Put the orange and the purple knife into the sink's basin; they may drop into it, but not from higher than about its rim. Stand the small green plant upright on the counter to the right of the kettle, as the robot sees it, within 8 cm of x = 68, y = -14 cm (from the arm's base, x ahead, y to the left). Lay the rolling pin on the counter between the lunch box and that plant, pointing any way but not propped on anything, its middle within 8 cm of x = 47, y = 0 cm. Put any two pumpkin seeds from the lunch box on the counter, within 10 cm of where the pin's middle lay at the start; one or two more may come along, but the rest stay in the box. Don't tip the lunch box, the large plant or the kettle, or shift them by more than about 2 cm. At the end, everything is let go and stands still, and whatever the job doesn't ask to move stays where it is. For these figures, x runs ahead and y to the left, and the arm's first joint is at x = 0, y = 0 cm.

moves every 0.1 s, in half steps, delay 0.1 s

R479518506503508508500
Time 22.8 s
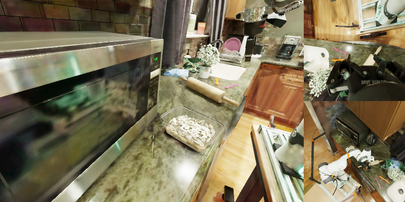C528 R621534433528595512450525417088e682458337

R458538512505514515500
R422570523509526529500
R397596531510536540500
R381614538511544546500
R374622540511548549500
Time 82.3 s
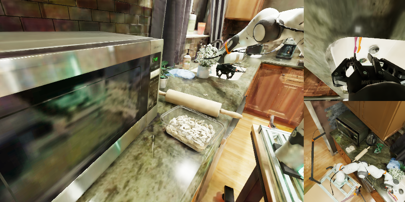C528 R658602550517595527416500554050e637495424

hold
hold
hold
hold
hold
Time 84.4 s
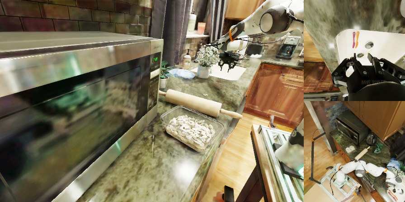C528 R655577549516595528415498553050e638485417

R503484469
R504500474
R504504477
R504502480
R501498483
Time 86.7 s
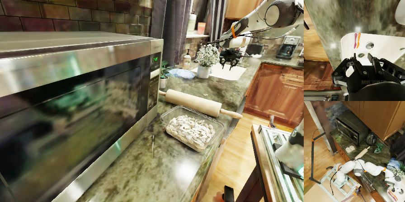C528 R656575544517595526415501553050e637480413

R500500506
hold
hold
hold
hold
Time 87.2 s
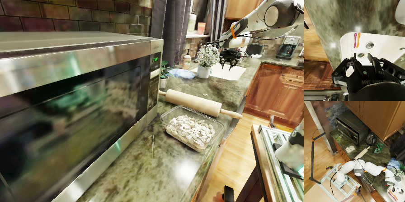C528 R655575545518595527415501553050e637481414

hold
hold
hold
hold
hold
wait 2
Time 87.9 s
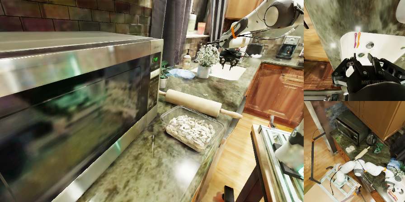C528 R656575545518595527415501553050e637481414

hold
hold
hold
hold
hold
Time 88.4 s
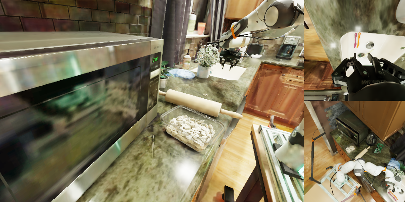C528 R656575545518595527415501553050e637481414

done
